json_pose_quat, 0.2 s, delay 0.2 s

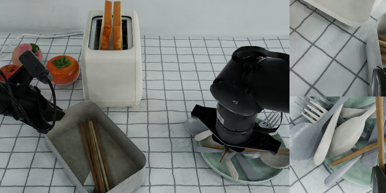R 358 -140 80, 29 -19 -94, -56 -83 -1, 4. L 452 199 56, 41 -53 -74, -79 -61 1, 2. Camera 12 30 520, 73 -2 -68, -1 -100 2
{"right": {"position": [0.358, -0.140, 0.080], "rotation": [0.048, 0.941, -0.287, 0.171], "gripper": 0.004}, "left": {"position": [0.452, 0.199, 0.056], "rotation": [0.161, 0.839, -0.409, 0.322], "gripper": 0.002}}

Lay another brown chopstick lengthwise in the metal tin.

{"right": {"position": [0.366, -0.148, 0.120], "rotation": [0.001, 0.982, 0.008, 0.190], "gripper": 0.000}, "left": {"gripper": 0.000}}
